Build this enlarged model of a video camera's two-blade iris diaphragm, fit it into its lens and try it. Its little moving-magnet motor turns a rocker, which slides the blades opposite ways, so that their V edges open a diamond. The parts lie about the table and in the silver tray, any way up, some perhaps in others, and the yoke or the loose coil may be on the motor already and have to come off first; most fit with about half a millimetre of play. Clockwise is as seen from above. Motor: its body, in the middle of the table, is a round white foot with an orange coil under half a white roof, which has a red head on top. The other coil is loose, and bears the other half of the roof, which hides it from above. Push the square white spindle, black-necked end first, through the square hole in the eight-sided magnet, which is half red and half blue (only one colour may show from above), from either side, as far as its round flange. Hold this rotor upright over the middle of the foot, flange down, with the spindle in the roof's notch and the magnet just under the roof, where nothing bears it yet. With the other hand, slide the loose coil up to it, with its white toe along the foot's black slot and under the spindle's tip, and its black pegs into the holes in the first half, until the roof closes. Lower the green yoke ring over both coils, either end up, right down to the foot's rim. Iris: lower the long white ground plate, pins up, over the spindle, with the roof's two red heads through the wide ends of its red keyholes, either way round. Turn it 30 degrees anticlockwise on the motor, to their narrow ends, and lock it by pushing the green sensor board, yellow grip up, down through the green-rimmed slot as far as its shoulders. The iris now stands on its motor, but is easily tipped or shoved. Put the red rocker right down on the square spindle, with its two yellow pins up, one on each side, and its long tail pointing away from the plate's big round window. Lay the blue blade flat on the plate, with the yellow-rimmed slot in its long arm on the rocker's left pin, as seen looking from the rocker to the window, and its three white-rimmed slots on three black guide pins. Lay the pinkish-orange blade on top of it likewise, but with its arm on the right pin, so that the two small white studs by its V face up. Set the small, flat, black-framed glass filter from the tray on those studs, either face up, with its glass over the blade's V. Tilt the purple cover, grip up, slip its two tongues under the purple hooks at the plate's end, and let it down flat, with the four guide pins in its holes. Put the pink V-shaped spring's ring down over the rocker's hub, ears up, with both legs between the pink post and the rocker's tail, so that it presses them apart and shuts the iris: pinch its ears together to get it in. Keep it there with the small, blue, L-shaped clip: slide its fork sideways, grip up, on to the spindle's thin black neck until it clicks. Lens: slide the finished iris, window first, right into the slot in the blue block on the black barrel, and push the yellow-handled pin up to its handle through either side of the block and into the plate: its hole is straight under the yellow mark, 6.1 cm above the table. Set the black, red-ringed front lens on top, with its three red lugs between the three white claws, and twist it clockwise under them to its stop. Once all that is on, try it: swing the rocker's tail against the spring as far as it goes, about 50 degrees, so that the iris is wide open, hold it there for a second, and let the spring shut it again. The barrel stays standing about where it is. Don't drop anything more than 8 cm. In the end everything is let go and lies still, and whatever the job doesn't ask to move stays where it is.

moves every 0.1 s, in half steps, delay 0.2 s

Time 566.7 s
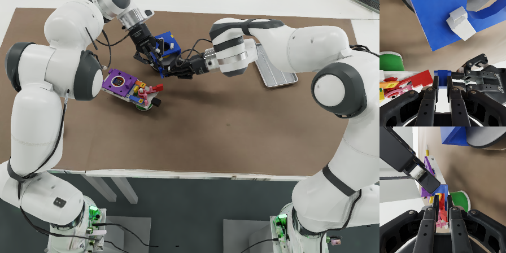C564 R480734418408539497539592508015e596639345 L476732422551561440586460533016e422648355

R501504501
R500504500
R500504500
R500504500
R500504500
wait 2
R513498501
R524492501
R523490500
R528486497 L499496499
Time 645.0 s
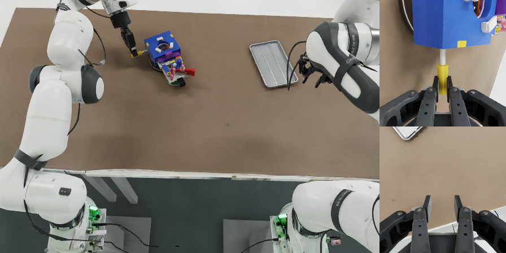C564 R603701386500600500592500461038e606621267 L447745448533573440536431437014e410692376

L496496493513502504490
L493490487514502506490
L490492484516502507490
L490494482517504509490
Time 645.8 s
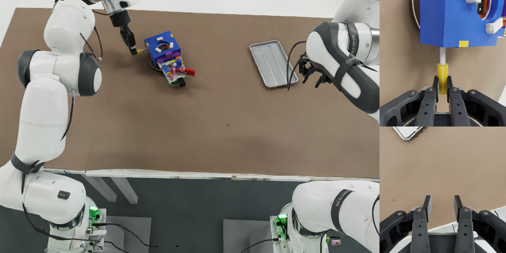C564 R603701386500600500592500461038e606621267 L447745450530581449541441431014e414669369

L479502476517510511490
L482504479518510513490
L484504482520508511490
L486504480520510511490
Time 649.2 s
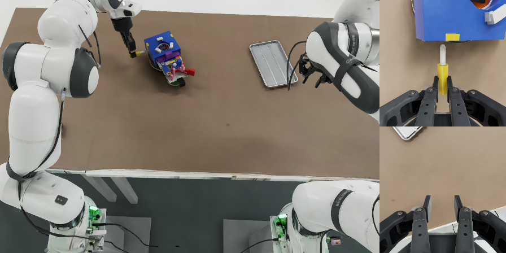C564 R603701386500600500592500461038e606621267 L446745448518593467543462418014e419649356

L516498507
L517498506
L517498506
L517498503497496503490
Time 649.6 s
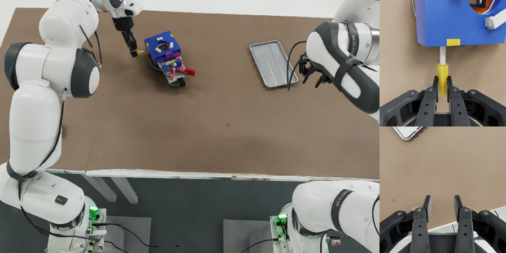C564 R603701386500600500592500461038e606621267 L447745449518593467542463417014e420650357

L517498503496494501490
L517496503496494501490
L517496503496494501490
L518496504496496501490
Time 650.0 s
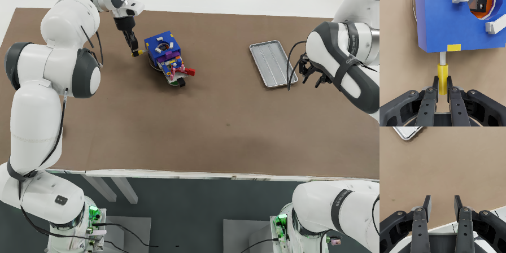C564 R603701386500600500592500461038e606621267 L448745450518593467542463417014e420651357

L520496506496496501490
L520494506496496501490
L517494503496494501490
L513494501496494501490
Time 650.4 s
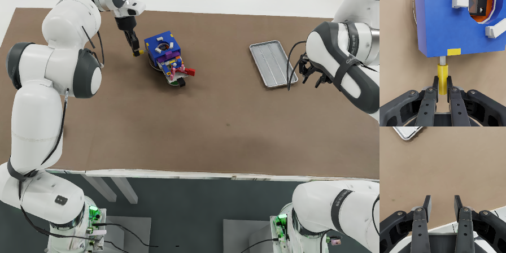C564 R603701386500600500592500461038e606621267 L449745450517593467542463417014e420651358

L511494500496494501490
L508496500496494501490
L508496500496494501490
L508496500
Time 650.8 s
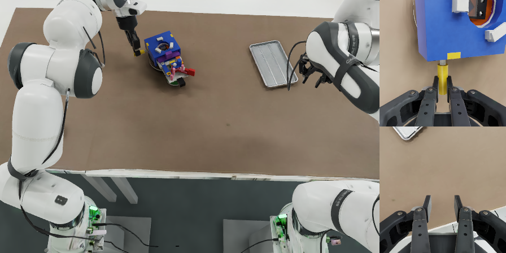C564 R603701386500600500592500461038e606621267 L450745451517593467543463418014e421652358

L507496501
L507496501
L506498503
L504498501
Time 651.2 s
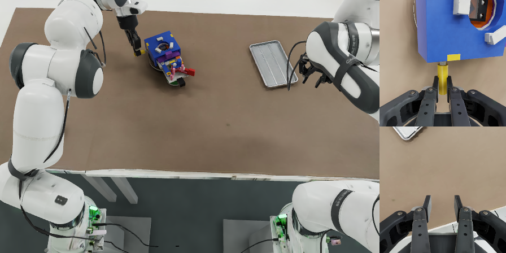C564 R603701386500600500592500461038e606621267 L450745450517592466545462419014e421653359

L504498501
L504498501
L504498501
L504498501
L504498501
L504498501
L504498501
L504498501
L508498503
L510498504
L511498506
L516498507
L517498509
L517498509
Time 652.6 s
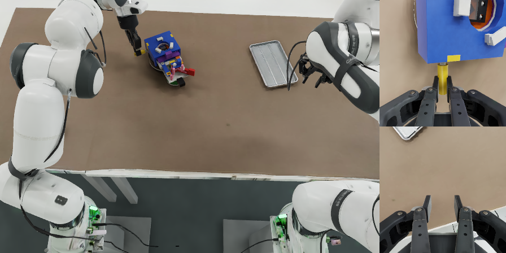C564 R603701386500600500592500461038e606621267 L450745451517592466545462419014e421653359

L517498509
L516498507
L510498504
L506496503
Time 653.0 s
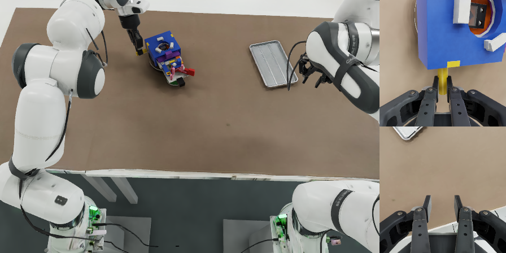C564 R603701386500600500592500461038e606621267 L452745452518592466544462419014e422655360

hold
hold
hold
L499496499
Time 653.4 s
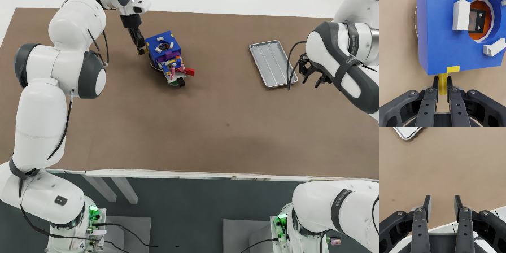C564 R603701386500600500592500461038e606621267 L454745452518593466544462419014e422655360

L499496499
L499496499
hold
hold
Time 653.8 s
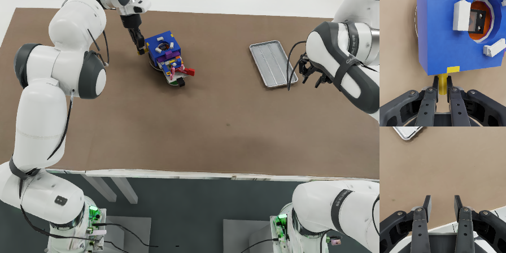C564 R603701386500600500592500461038e606621267 L454745452518592466545462419014e422655360

hold
hold
hold
L499498499500502500514
L499498499500502500512
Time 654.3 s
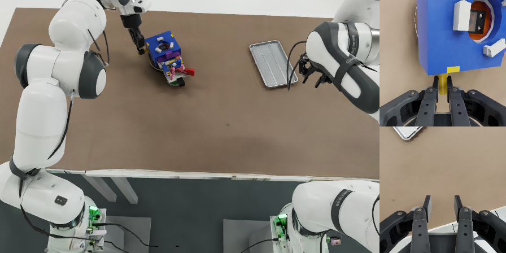C564 R603701386500600500592500461038e606621267 L454745452518592466545462419014e422656360

L499498499500502500512
L497500497500502500505
L492510494
L489516491
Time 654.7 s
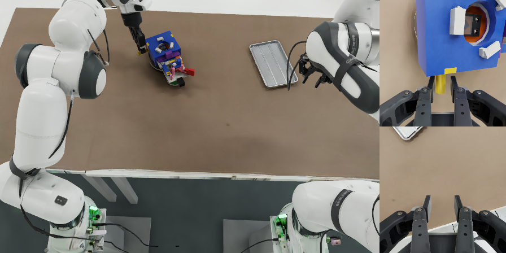C564 R603701386500600500592500461038e606621267 L455743453518593467544462419027e422656360

L489516491
L493514493
L496510496
L499506499
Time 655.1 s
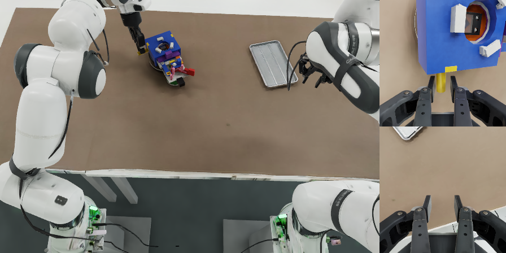C564 R603701386500600500592500461038e606621267 L454744453518592466544461419027e422656361

hold
hold
L499500504
hold
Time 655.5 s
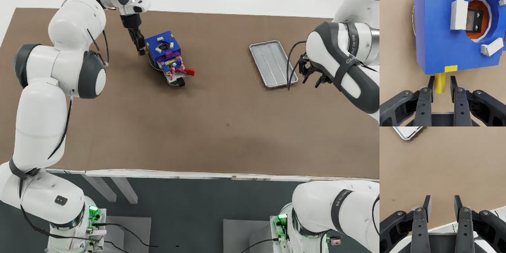C564 R603701386500600500592500461038e606621267 L454745452518592465544461419027e422656361

hold
hold
hold
hold
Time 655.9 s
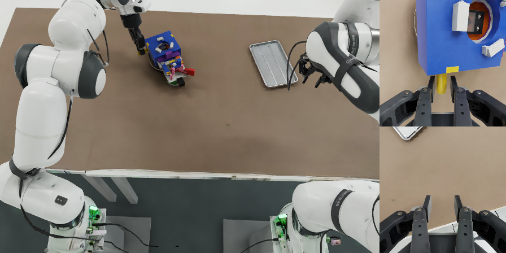C564 R603701386500600500592500461038e606621267 L454745452518592466544461419027e422656361

hold
hold
hold
hold
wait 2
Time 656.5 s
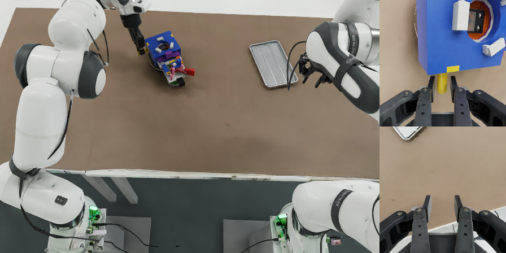C564 R603701386500600500592500461038e606621267 L454745452518592466544462419027e422656361

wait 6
L497492503
L496486504
L491468511
L489452517
L473442510497494503500
L459440498496486507500
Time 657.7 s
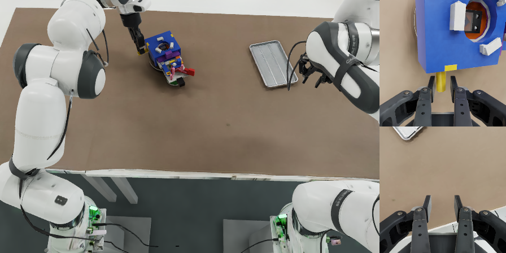C564 R603701386500600500592500461038e606621267 L454743453517593467544462418027e422655360

L441454474496478510500
L432466452494474511500
L429478435493472513500
L431488425494472511500
